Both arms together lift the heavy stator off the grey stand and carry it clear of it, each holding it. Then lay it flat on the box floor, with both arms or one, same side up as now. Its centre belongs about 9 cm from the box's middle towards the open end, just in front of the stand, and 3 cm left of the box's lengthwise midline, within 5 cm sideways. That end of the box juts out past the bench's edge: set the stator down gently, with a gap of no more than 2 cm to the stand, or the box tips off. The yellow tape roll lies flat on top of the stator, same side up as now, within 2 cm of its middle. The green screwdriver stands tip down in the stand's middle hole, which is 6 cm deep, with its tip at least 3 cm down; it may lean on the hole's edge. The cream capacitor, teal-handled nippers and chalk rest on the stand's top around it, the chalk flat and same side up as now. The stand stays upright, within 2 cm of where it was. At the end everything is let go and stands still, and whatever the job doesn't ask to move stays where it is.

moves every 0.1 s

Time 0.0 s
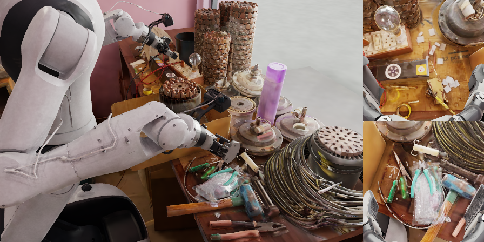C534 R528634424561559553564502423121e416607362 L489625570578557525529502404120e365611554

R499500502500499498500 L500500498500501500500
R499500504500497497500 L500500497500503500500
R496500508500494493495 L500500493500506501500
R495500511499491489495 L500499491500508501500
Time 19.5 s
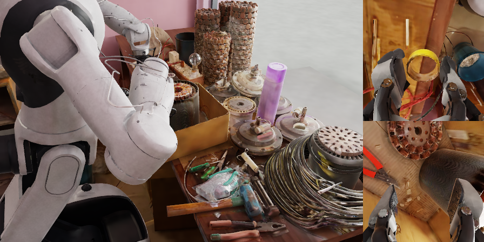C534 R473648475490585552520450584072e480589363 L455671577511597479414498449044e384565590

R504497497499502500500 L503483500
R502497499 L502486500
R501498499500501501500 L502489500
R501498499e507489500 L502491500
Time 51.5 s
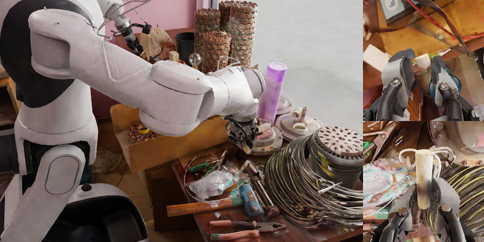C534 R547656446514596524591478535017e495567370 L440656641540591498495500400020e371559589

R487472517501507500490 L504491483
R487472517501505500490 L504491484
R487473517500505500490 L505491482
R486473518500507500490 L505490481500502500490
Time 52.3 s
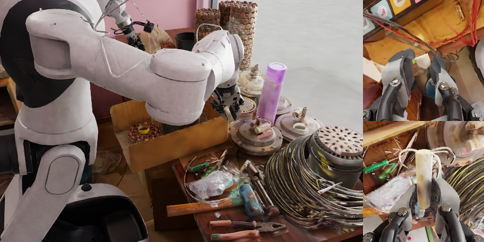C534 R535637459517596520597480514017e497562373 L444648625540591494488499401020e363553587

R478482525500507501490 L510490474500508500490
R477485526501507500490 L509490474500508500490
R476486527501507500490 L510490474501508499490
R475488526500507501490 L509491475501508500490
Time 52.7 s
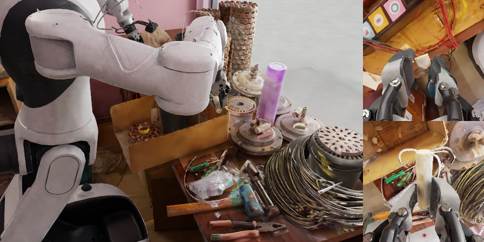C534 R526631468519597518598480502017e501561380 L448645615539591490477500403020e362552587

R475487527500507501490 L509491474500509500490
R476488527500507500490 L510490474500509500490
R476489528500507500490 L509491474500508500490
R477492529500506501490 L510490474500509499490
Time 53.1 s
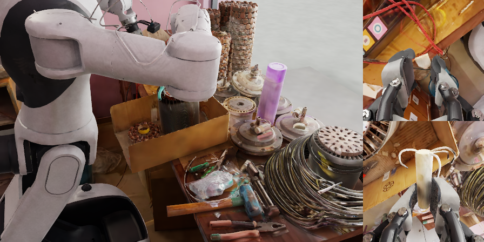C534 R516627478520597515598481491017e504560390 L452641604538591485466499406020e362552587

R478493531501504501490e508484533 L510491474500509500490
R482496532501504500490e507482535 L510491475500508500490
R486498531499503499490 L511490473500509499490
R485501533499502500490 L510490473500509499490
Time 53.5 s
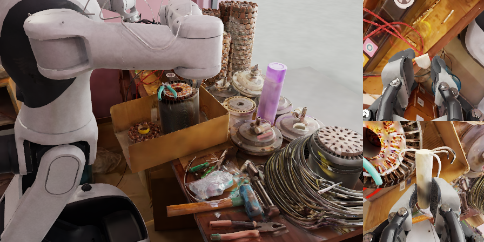C534 R509625491520597514597482485017e507555404 L456637594536591481455499411020e362552587

R485503533500502500490 L510491473500509500490
R488511526e500492531 L510491473500509500490
R491518519500501500490e499492525 L511490472500508500490
R498517508 L510490473500508500490
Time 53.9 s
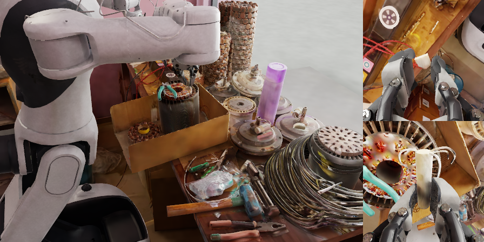C534 R505630500521597514597482483017e507554415 L460634584533592477445499417020e365552588

R500514503 L511490473500509499490
R501513500 L510491473500509499490
R500512500e499495504 L510491472500509500490
R499507500500500501518e499491504 L510491473500509500490
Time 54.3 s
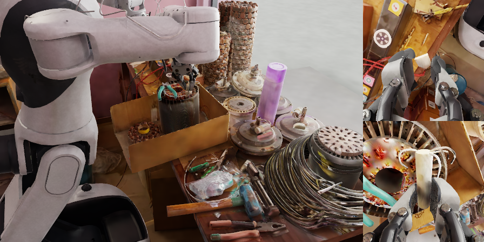C534 R504634500520597514597483483018e507554416 L464630574530592474435499424020e369553589

R501502499499500500518 L511490473500509499490
R501501500500500499515 L510490473500508499490e511509502
L510490473500509500490e513510502
R500495500 L509492472499509500490
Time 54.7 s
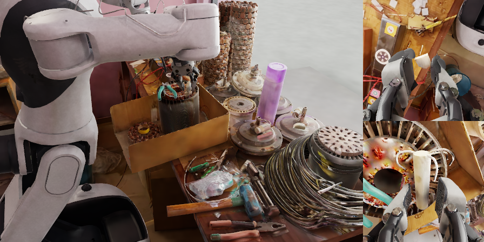C534 R504634500520597514597482483033e506552417 L468626563527592470426500432020e374556590

R501490500e499487502 L508493474499508500490
R501492501e499486502 L505495483500505500490
R502489501 L505496487500504500490
R500486500 L504496489500504500490
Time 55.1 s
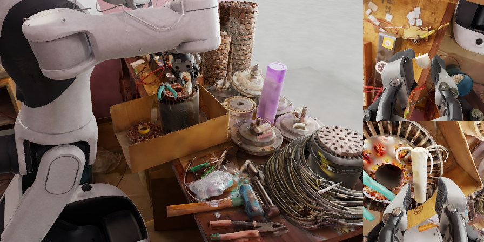C534 R505630500521597514597482482033e506548417 L471624557524592468421499438020e378557590

R500484501 L505496489500504499490
R500487501 L504496491
R500490500 L502497492500502500490
R500492500e498487501 L502498494
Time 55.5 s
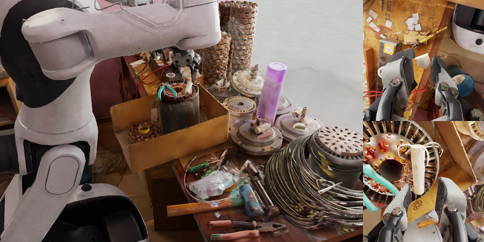C534 R504626500520597514597482482033e506546416 L472623553524591467419500441020e380558590

R501493500e497486502 L502499495500502500490
R502494500 L501499495
R500494500 L501498495
R499494500 L502498495500502500490
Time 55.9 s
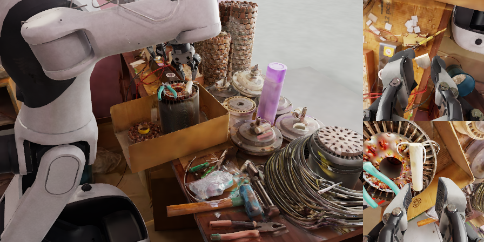C534 R505623500521597514597482482033e505542416 L473623552523591467418500442020e382558590

R500495501 L502498495
R500497501e498492503 L501499498
Re498493503
hold
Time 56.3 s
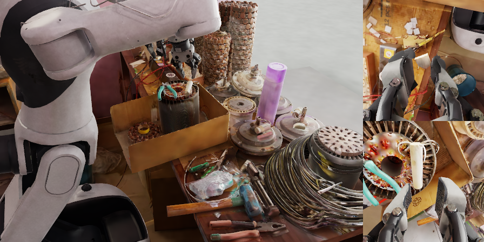C534 R504622500521597514597482482033e505540416 L473622551523591466418500443020e382558590

hold
hold
R501502497500502500500 L504501495
R502503493501503500500 L508501489
R505505483504507500500 L513501479
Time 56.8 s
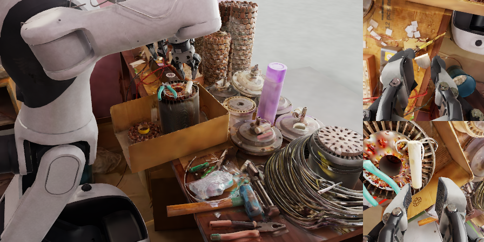C534 R505622499521596515596482479033e505540414 L475622548523591467418500443020e386559590

R507507476505510499500 L517501474
R507510471505511499500 L519502470
R506510471506511500500 L519502470
R507511469506512500500 L519502470
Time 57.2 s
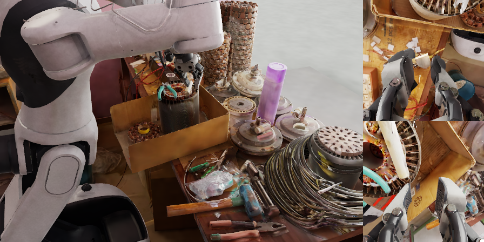C534 R508625490525595519592483465033e506543403 L482623538523591467418500443020e395561589

R508511470506512499500 L519502471
R507511470506511499495 L519503471
R506510470506511500495 L519503471
R506510469506512500500 L519503471
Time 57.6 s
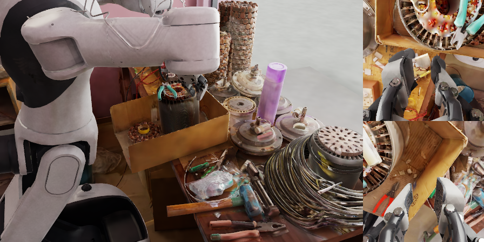C534 R513629477531592524583486447029e503548387 L491623525523591466418500443020e408565585

R507510469506512499500e488520463 L519502471
R506511469506512499500e485521463 L514511477
R505511471506512500500 L510520483
R505512472506512500500 L504522492
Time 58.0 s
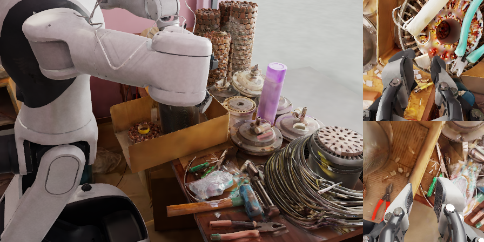C534 R516633465537589526573490432029e497555373 L497627516523591466418500443020e417567581

R506514472506512500500 L500517496
R503520474506511500500 L499513500
R501524476505511500500 L499512500
R496529480504510501500 L499508500500500500518
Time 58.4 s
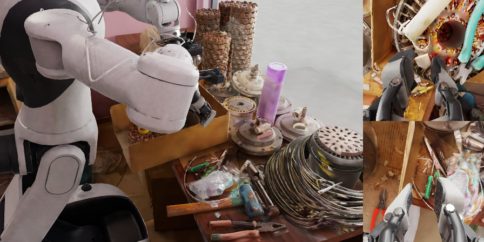C534 R519640456542586528561496421029e491561363 L497632516523591466418500443020e417569580

R495531484504509500500 L499505499500500500518
R494532486504508500500 L499503500500500501515
R494532487503508501500 L498503500
R495532487503508501500 L499497500
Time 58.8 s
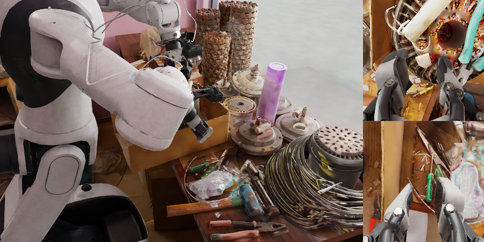C534 R518651452546584529552501415029e488567360 L497632516523591466418499443036e417569580

R496530489503507500500e491520496 L499492500
R496521491501505501500e493515497 L500492500
R496517493501504501500 L500488499
R499514495502504500500 L499486500
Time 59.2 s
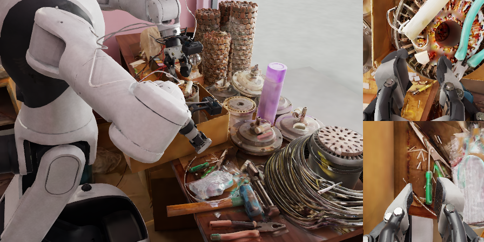C534 R517658449548583528547503412029e485572360 L497629516522592466418499443036e418568580

R497514494501503500500 L501484500
R498511496501503500500 L500487500
R498509497 L500490500
R499507498 L500493500
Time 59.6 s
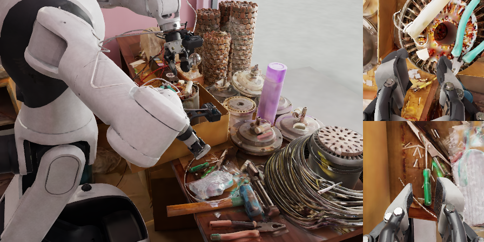C534 R516663448549583528543505410029e484575359 L497624516522591466418499443036e418566581

R499506498501501500500 L500494500
R499506498 L499494500
R499506497500502500500 L499494500
R499506497 L500494501
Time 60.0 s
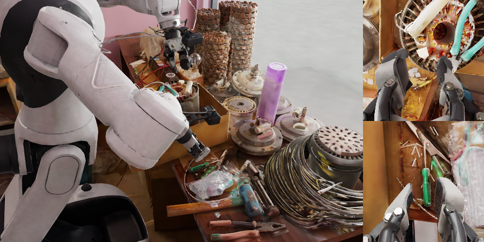C534 R516665447550582528542505409029e484576359 L497621516522591466418499443036e418565581

R499505498501501500500 L500494501
R499503499 L500497500
R500501498
Le500495501
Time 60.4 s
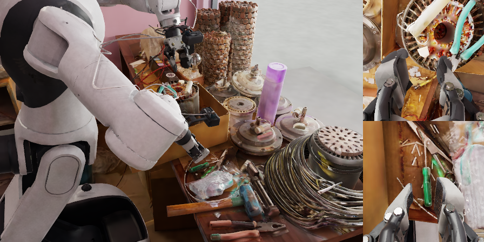C534 R516666447550582528541506409029e484576359 L497620516523591466418499443036e418565581

Le500495501
hold
hold
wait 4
R502506501498499499500 L498499502499500499500
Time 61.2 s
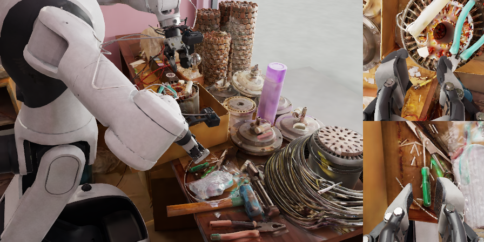C534 R516666447550582528541506409029e484576359 L497620516523591466418499443036e417564582

R503512501497497499500 L497499503498500498500
R502519501497496499500 L494499506495501496500
R502521501496496499500 L491498508492501495500
R501519501497497500500 L488498513490500494500
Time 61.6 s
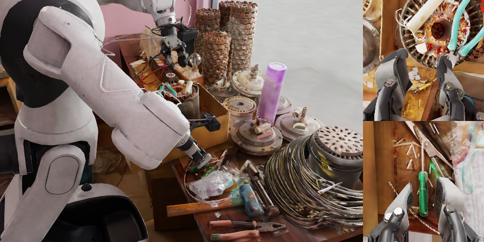C534 R518673447551582527546501411029e486579363 L494619518528586458417500444036e409564585

R499516501 L486498514488500492500
R499513500 L484498516488500492500
R498512500 L483498516488500493500
R498507500500500500471 L484498515488500493500
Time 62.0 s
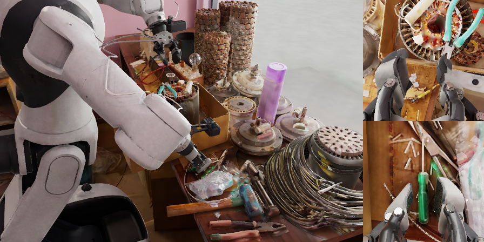C534 R518677447550582527546501411023e486581364 L488617524538573443417500445036e392564589

R498504500500500500471 L484499515488500493500
R499502500500500500483 L484499516488500493500
R499502500500500500488 L484499516488500492500
R499495500500500501488 L485499517488500492500
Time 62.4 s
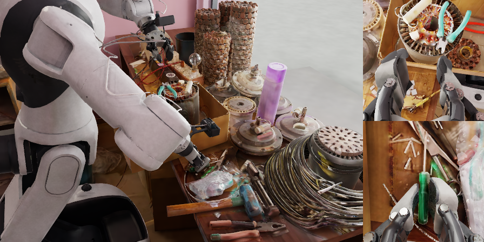C534 R517677447550582527546501411013e486581364 L482615529545556430416501446036e379563590

R498489500500500501488 L484500517488500493500
R500481500 L488501514491500496500
R500479500 L493502510495499498500
R501480501 L497500507497499498500
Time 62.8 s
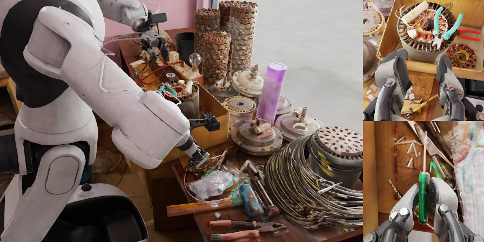C534 R517672447550582527546501411013e486578362 L478615533548545425416500446036e373562589

R501484501 L497501506498500498500
R501488501 L497501505498500499500
R501491500 L498501504
R500492500 L498501503499500500500
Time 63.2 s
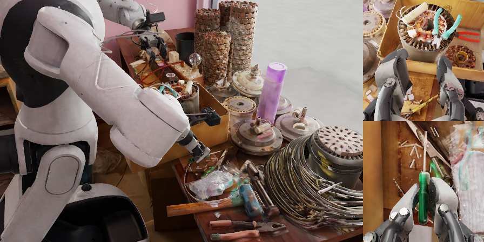C534 R517667447550582527546501411013e485576361 L477615534549541423416500446036e372562589

R500493500 L499501503
R500493500 L499502503499500499500
R501493500 L499501503
R501493500 L499502503
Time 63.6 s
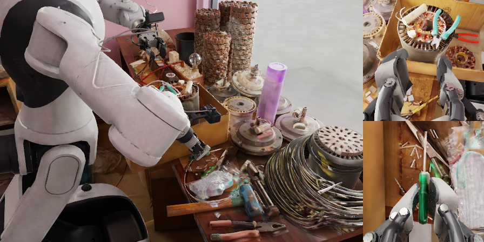C534 R517665447550582527546501411013e485575360 L476615534549540422415500447036e372562589

R501495500 L499501503
R500497500 L499501502
L500501502
hold
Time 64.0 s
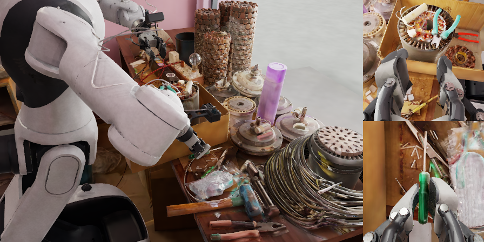C534 R517663447550582527546501411013e485574360 L476615535549540423416500446036e371562589

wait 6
R500495501500501502490
R500489501500503503490
R502473504502506507490
R501462505504509511490
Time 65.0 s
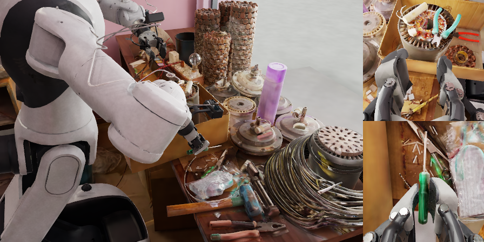C534 R516657447543587525540506409013e486570360 L476615535549540423416500446036e371562589

R505453509505511511490
R504452510503511511490
R502452515503512512490e519441520
R501451520504513512490e515447520
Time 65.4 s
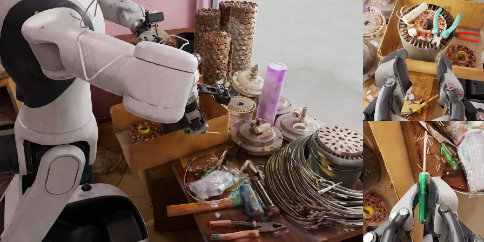C534 R513642451528593523522517404013e491554364 L476615535549540423416500446036e371562589

R498459524504511511490e512459522
R497468526503509510490
R494475525503509511490
R493475526503510510490
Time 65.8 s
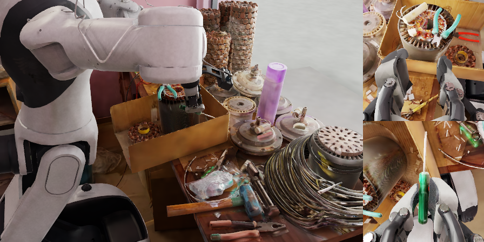C534 R509630461515596524503524403013e495542371 L476615535549540423416500446036e371562589

R492475526503510510490e507478520
R492475526503509511490
R493477527504510511490
R491478527504510511490
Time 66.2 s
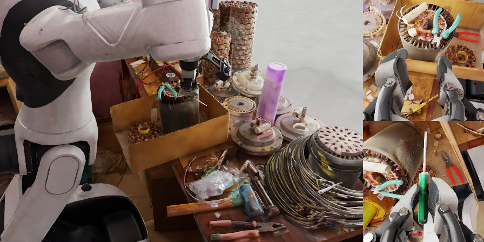C534 R504621471501596526484526405013e497535379 L476615535549540423416500446036e371562589

R489482529503509511490e502474524
R489484530503510511490e500471528
R489489528502510510490
R488492529503509510490
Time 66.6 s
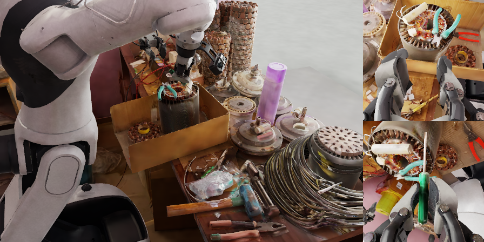C534 R498615483488594532466526410013e498527389 L476615535549540423416500446036e371562589

R486495531503509511490
R486496532503509511490e502489528
R485496531502509511490e501489528
R486496530502509510490
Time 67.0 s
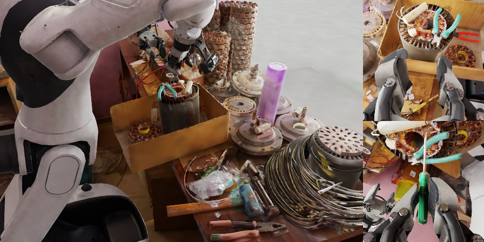C534 R491613495477590538450522416013e499525399 L476615535549540423416500446036e371562589

R486496531503509510490
R484496531503509511490
R490504524502508510490
R495511517502507508490
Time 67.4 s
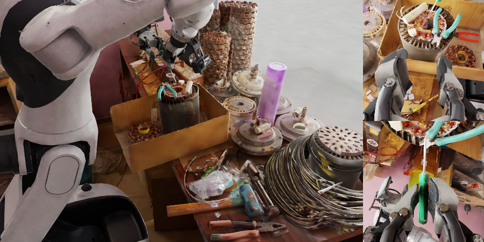C534 R486612505470585543439518423013e500525405 L476615535549540423416500446036e371562589

R501518508501505506490
R504521501500503505490
R506522498500502503490
R506521498501502502490e507520497
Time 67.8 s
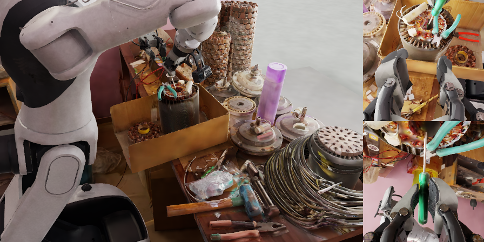C534 R487620507467582546434515426013e503532407 L476615535549540423416500446036e371562589

R507520498e507520497
R506519498
R505516499
R504514499
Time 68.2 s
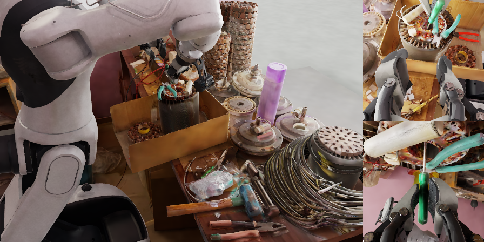C534 R489626506466582547434515427013e504537406 L476615535549540423416500446036e371562589

R504512499
R503511499
R502507500499501500516
R501503500499501500516
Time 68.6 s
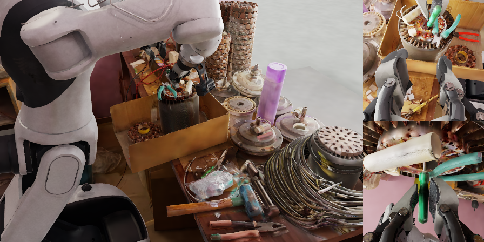C534 R490630505466582546433514427019e505539407 L476615535549540423416500446036e371562589

R501501501500500500513
R501502501
R502497498
R503492495
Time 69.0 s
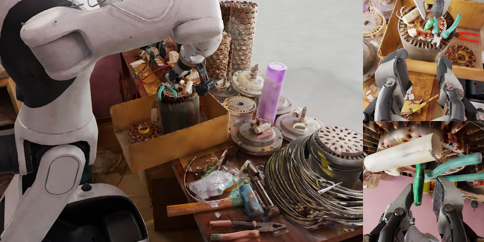C534 R491630505466582546433514427027e505539406 L476615535549540423416500446036e371562589

R508481490
R511474487
R513466486e494488477
R513462485e492487477
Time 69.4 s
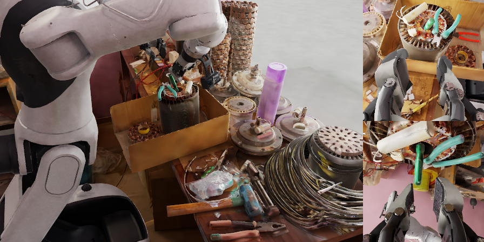C534 R494619499466582546433513427027e503534399 L476615535549540423416500446036e371562589

R512460488
R512461488
R508472492
R506482496
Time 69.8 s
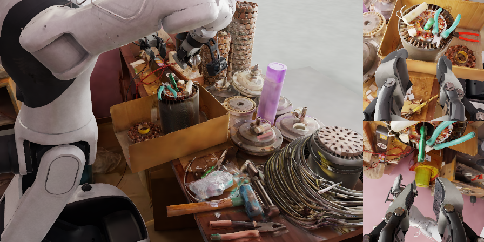C534 R498606495466582547433514427027e500529393 L476615535549540423416500446036e371562589

R503492498
R502497499e497493501
Re498494502
hold
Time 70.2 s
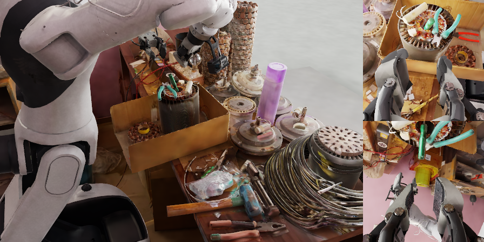C534 R498604494466582547433514427027e499527393 L476615535549540423416500446036e371562589

hold
hold
hold
hold
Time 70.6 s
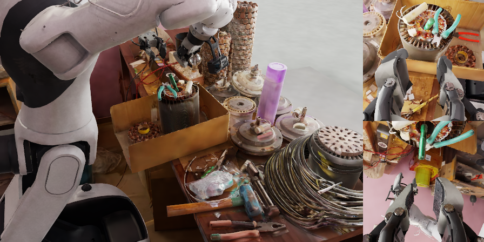C534 R498605494466582547433514427027e499527393 L476615535549540423416500446036e371562589

hold
hold
hold
hold
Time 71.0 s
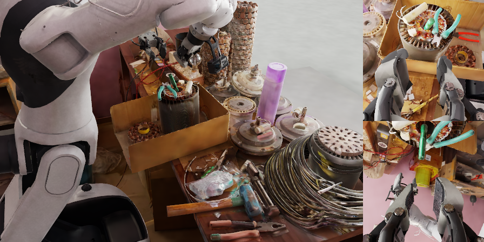C534 R498605494466582547433514427027e499527393 L476615535549540423416500446036e371562589

hold
hold
hold
hold
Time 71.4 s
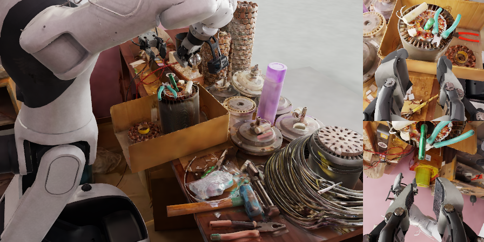C534 R498605494466582547433514427027e499527393 L476615535549540423416500446036e371562589

done
